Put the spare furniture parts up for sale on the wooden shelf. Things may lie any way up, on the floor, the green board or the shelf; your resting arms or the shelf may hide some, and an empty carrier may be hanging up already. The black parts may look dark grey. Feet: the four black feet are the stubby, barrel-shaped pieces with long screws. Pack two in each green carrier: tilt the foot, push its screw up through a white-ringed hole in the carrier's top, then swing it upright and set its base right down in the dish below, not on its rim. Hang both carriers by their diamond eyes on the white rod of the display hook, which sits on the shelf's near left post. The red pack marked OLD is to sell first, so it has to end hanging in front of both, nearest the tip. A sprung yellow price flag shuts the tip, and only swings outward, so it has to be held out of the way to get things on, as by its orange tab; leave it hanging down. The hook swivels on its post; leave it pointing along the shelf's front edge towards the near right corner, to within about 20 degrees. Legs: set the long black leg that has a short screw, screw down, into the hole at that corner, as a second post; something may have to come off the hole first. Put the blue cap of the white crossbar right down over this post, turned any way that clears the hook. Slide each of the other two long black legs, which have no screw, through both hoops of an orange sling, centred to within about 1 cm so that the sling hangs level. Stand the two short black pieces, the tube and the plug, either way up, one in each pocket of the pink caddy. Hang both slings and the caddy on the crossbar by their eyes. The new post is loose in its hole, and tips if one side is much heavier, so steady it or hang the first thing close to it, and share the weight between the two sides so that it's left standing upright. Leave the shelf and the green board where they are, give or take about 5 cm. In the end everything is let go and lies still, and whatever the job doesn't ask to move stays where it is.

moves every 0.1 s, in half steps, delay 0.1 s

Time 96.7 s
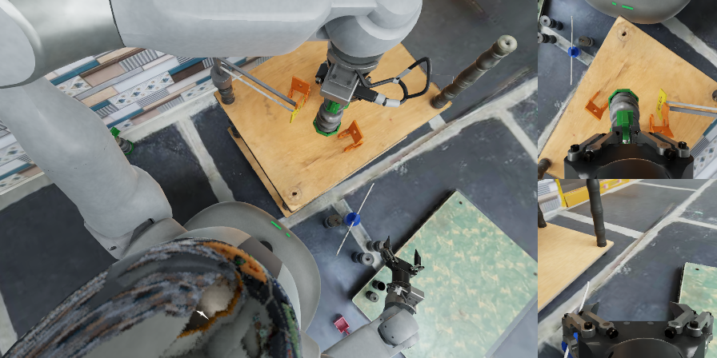C578 R613756252536557574589502454097e507707152 L535645321510598514410504543008e440549298

L461608470501508502492
L457606481504508502492
L453608482504508502492
L454604487504506502492e499520535
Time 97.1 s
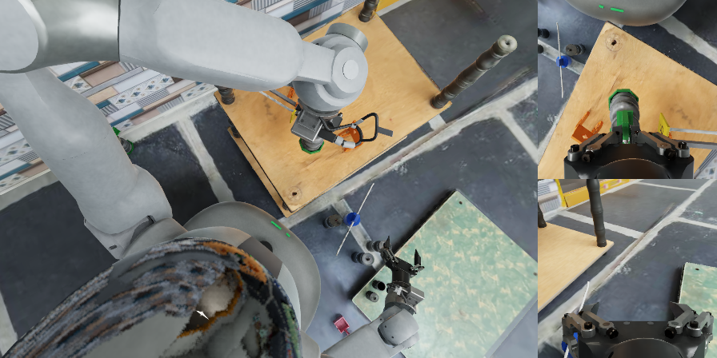C578 R613756252536557574589502454097e507707152 L528667316511598515413502549008e438552304

L451600489506506500492e503522537
L458582494506508498492
L461568497506508498492
L473540502506506498492
